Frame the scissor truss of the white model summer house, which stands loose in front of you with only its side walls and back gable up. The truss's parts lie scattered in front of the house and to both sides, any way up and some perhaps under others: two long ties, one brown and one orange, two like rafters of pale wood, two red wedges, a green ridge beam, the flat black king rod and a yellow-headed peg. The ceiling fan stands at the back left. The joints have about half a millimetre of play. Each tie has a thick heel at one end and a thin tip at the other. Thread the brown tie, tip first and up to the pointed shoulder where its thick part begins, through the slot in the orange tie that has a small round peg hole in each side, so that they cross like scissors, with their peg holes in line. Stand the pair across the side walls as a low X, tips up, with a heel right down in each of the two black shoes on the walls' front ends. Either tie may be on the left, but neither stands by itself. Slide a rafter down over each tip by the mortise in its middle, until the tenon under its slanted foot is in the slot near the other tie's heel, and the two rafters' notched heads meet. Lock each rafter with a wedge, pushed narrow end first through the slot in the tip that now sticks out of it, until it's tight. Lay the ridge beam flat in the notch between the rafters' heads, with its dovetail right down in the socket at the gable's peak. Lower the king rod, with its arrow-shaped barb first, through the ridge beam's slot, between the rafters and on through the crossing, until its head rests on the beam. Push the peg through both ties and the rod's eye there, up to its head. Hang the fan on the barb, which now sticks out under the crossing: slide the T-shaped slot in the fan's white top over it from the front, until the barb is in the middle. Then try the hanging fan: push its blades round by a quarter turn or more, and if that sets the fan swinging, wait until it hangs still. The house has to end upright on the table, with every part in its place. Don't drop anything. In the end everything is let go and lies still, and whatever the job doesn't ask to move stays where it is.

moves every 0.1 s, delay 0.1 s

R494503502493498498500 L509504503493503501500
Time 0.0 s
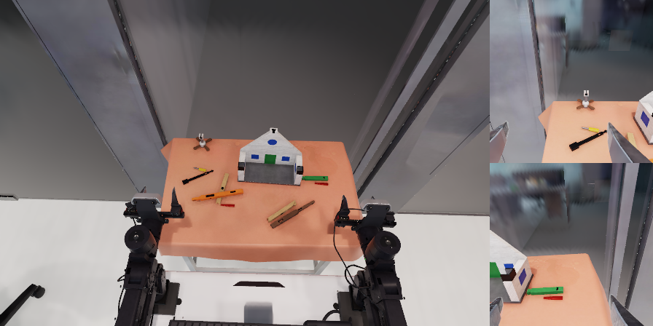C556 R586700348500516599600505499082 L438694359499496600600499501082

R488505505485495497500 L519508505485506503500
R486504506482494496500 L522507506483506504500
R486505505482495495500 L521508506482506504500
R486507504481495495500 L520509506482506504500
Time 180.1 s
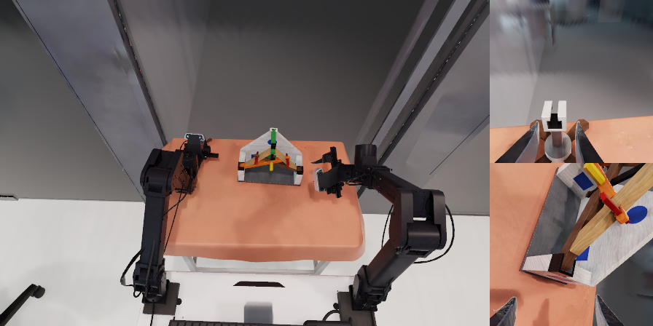C556 R566715386440564548483431570060 L458737441510514599600499490029

L500505506
L500504504
L500504501
L500503500
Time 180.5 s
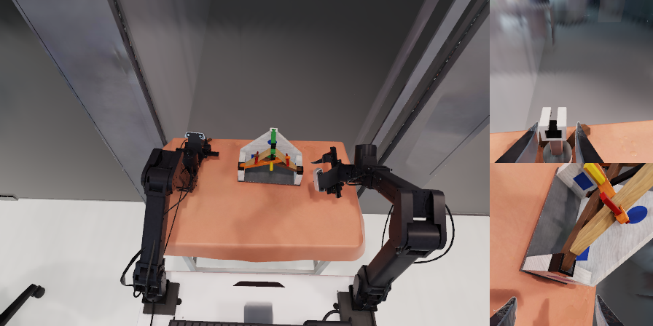C556 R566715386440564548483431570060 L458738443510514599600499490029

L500503500499500500470
L500503500499500500470
L500502500499500500485
L500502499499500500492
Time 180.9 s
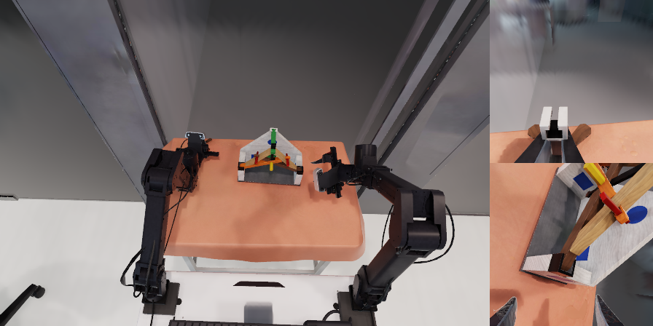C556 R566715386440564548483431570060 L458738443510514598600499490009

L500502499499500500492
L500502499499500500492
hold
hold
hold
L500502500
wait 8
L501489496
L503477493
L508474483500499500492
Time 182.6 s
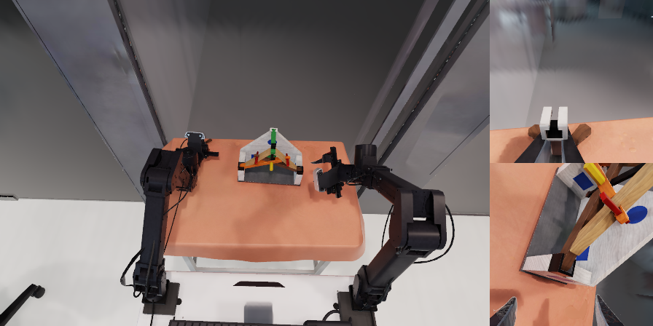C556 R566715386440564548483431570060 L458738442510518598600499490009

L514471476502499500492
L511477484504499500492
L509482483504498499492
L509485476503497499492
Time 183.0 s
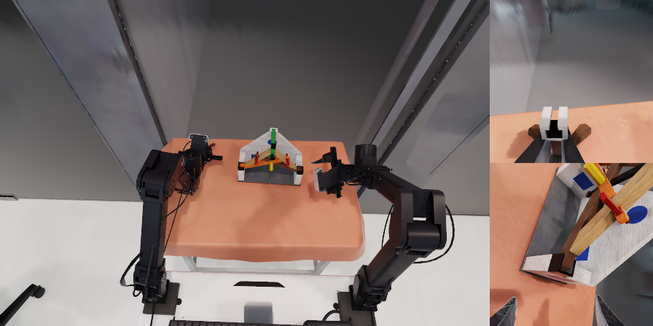C556 R566715386440564548483431570060 L463734433510523597599500489009

L514481472503498499492
L516479472504498498492
L514481472504497498492
L514483472504497498492
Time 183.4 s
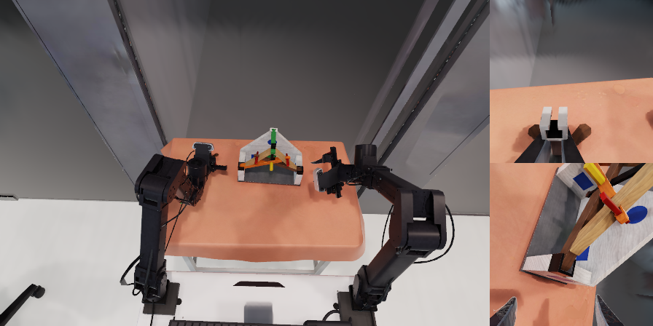C556 R566715386440564548483431570060 L468734420509528596600501490009

L514482473504498498492
L514482472503497498492
L514483472503497497492
L514486471502497497492
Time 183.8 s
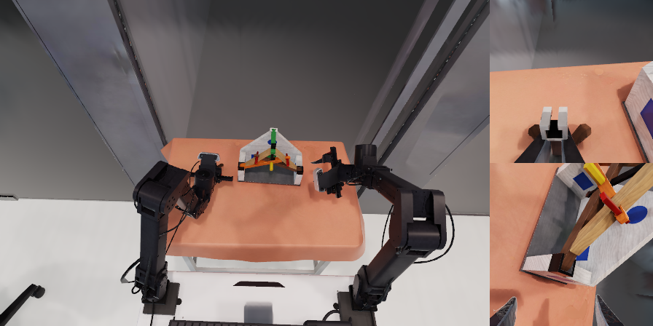C556 R566715386440564548483431570060 L474732406508531595600502491009

L513487471501497498492
L514487471501497498492
L517488474502497498492
L521489476502497497492
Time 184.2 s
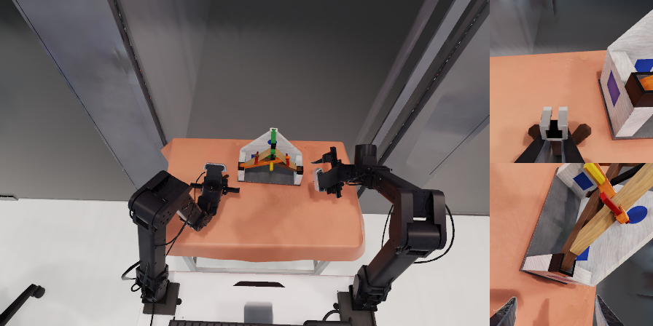C556 R566715386440564548483431570060 L479731393507534594600502492009

L520489480502496497492
L524490486502496497491
L529491491503496497492
L532490494503497497491
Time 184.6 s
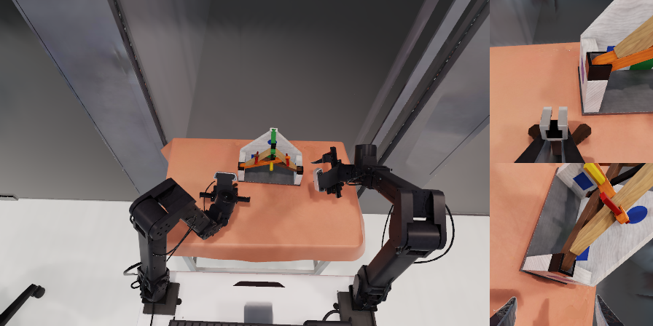C556 R566715386440564548483431570060 L489730384506536593600503492009

L532492495503497497492
L533493496503497497491
L535493496503497497492
L535492501505497497491
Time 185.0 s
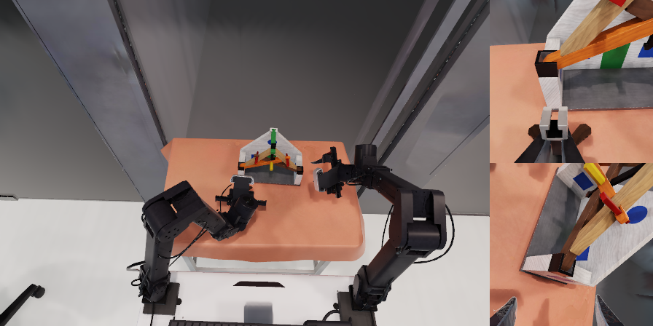C556 R566715386440564548483431570060 L502730381506536593600503492009

L536492506507497496491
L530492508507497496491
L526490514509498496491
L522489520511497496492
